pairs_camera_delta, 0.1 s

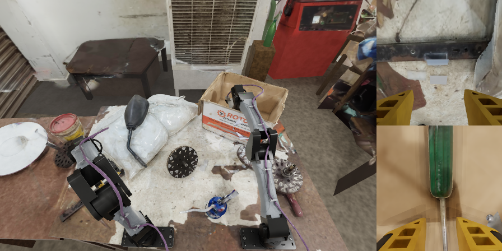R 250 -40 1053, -2 33 94, 97 -21 9, 29. L -346 232 802, 4 65 76, 73 -54 42, 52. Camera 840, -1 -63 -78

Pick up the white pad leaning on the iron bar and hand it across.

R: position x=+0 y=-7 z=-7 rotation rx=+1.1 ry=+0.0 rz=+0.0 grip=+1 | L: position x=-1 y=+15 z=+19 rotation rx=+0.7 ry=-0.5 rz=+0.4
